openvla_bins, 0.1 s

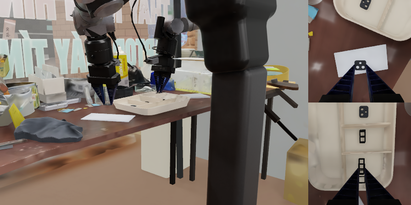R 22 -55 1339, -21 98 -2, -74 -14 66, 15. L -168 -3 1078, 10 88 47, 94 7 -34, 28. Camera 285, 0 -98 -21

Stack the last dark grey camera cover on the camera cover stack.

128 130 128 128 128 128 22 128 128 128 128 128 128 54
